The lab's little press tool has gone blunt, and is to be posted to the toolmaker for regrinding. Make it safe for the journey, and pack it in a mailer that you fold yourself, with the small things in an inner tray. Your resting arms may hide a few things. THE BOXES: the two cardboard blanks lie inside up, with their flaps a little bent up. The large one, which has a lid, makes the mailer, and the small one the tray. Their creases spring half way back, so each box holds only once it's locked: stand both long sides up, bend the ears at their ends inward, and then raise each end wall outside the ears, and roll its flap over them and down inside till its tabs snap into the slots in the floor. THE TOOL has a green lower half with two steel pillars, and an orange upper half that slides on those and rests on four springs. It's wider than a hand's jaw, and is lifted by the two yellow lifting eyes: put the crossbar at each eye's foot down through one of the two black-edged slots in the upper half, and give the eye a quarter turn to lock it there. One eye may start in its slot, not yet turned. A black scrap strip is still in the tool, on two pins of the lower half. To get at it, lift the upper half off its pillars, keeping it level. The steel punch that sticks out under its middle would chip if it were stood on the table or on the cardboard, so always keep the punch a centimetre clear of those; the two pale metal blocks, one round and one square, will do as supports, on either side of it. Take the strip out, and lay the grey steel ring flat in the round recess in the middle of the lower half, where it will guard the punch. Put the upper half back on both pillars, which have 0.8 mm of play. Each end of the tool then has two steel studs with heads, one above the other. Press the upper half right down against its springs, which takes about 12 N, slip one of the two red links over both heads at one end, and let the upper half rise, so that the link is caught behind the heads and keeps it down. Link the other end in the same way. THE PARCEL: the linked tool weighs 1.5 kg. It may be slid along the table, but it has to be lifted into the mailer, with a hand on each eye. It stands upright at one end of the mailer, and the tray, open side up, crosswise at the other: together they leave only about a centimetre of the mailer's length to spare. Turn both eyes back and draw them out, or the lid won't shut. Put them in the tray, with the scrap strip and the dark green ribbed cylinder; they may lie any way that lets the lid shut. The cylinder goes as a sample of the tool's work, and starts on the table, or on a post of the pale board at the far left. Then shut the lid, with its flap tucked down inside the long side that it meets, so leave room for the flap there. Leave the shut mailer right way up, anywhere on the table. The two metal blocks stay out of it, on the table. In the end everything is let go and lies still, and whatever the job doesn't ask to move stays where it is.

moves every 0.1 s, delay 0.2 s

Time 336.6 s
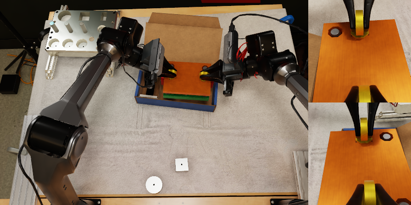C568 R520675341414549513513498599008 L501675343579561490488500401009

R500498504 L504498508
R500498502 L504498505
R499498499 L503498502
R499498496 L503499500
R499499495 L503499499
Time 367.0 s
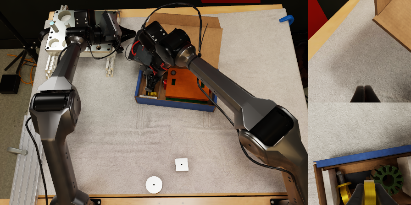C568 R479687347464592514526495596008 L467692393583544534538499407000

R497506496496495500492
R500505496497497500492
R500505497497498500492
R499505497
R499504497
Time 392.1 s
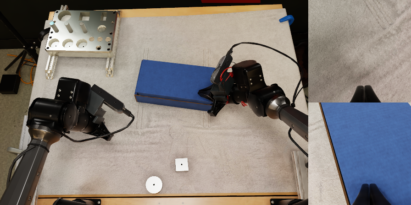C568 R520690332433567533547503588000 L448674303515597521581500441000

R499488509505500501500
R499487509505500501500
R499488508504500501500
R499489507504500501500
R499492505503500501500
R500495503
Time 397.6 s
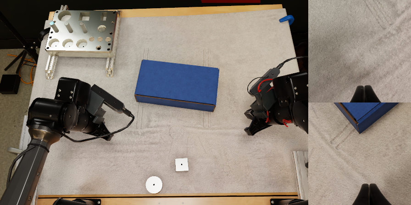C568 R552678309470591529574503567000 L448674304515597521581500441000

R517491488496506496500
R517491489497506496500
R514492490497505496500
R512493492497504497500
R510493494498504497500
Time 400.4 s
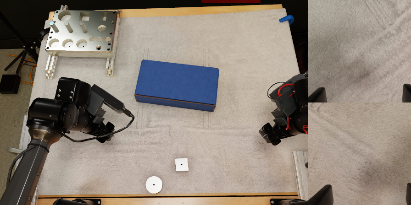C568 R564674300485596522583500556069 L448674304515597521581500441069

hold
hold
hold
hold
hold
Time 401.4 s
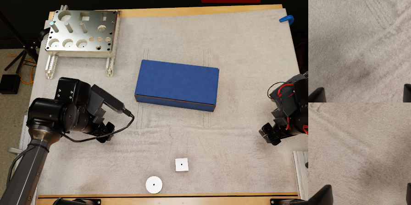C568 R564674300485596522583500556069 L448674304515597521581500441070

hold
hold
hold
hold
hold
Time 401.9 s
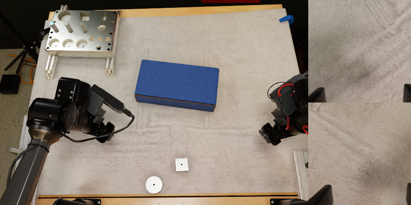C568 R564674300485596522583500556069 L448674304515597521581500441070

done
